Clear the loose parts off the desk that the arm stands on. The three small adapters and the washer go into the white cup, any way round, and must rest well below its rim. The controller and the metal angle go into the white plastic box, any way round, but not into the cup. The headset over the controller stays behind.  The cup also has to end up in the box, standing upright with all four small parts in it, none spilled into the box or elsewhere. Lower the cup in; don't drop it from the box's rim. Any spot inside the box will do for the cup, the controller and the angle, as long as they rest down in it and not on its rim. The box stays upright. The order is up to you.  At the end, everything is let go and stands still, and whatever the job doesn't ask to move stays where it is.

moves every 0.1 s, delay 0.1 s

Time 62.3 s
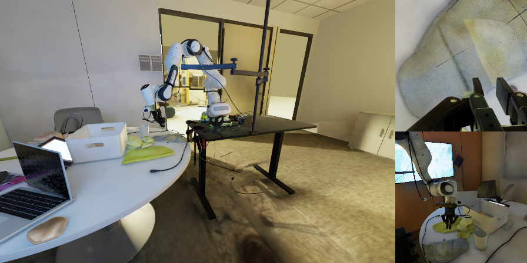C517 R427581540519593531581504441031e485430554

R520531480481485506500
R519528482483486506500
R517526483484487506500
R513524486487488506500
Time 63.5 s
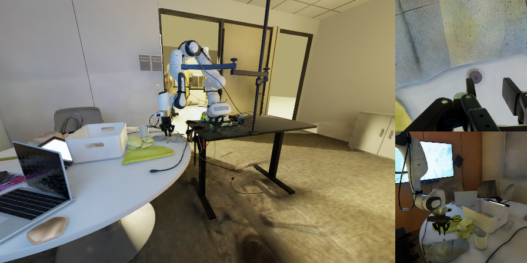C517 R438596530504600507592499460034e482432555

R494506499499498501500
R494506499
R495505500
R495504499
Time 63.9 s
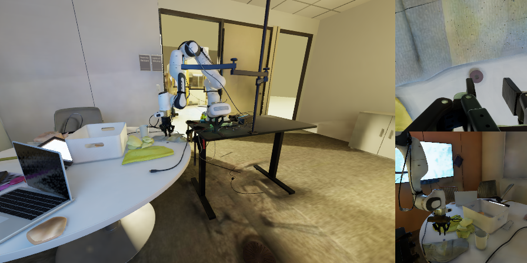C517 R437597530503600506592500462034e481433555

R496502499
R497501499
hold
hold
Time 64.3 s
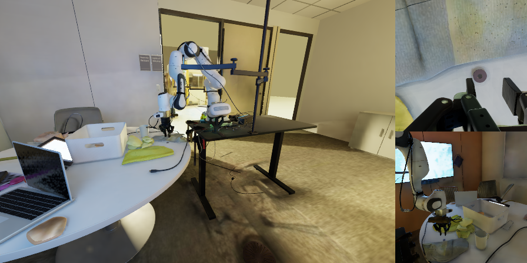C517 R436598530503600506592500462034e480434554

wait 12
R501507500498500501500
R501514500497501502500
R501524500495501502500
R501532501495502502500
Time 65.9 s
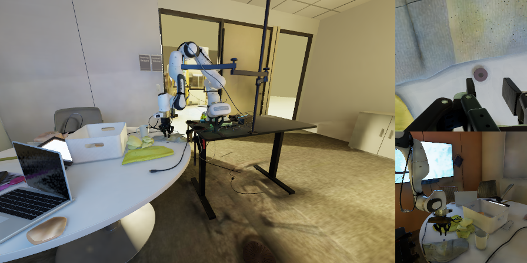C517 R436599529502600505592500462034e479436554

R501533502496502502500
R499532501497501501500
R496526499
R494521498
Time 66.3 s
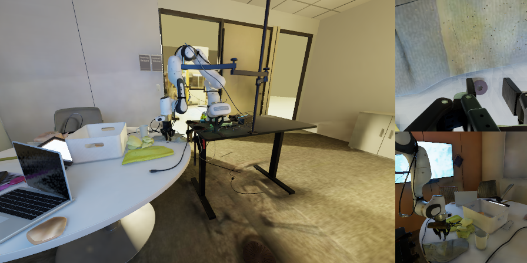C517 R438607530502600502592499461034e475440553

R492514498
R493509499
R493506499
R494504499
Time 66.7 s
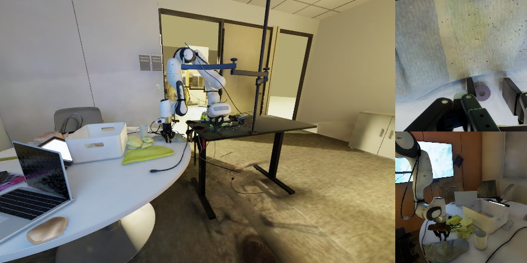C517 R438610530502600502592499460034e473444552

R495504500
R495504500
R496504500
R497504500
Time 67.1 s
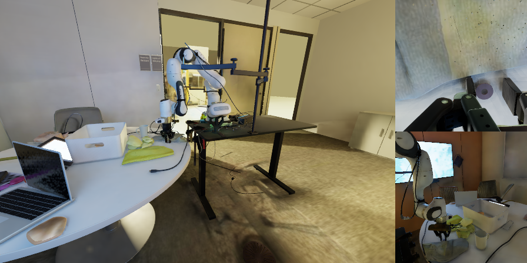C517 R437610530501600501592500460034e473444552

R499504500
R500504500
R500504500
R500505500
R500500500
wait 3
R500500500500500500466
